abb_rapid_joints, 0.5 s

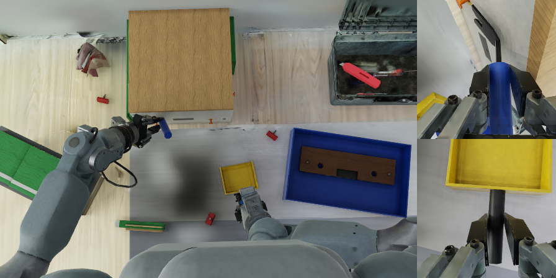R joints -51 51 -61 101 73 -8 57, 172 -81 29, 33 9 -94, 28 -96 0, 17. L joints 72 -51 -12 -97 -143 11 -42, 402 159 157, 39 -52 -76, 82 -17 54, 20. Camera 133 31 1330, 18 -1 -98, -3 -100 0
T_ROB_R: MoveAbsJ [-51.1,51.2,-61.0,101.0,72.8,-8.2,56.7], vmax, fine, tool0;
T_ROB_R: g_MoveTo 17.3;
T_ROB_L: MoveAbsJ [71.6,-50.7,-12.2,-97.1,-142.7,10.8,-42.1], vmax, fine, tool0;
T_ROB_L: g_MoveTo 19.9;

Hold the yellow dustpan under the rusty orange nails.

T_ROB_R: MoveAbsJ [-51.0,51.1,-60.9,101.8,72.8,-8.6,57.1], vmax, fine, tool0;
T_ROB_R: g_MoveTo 0.0;
T_ROB_L: g_MoveTo 0.0;
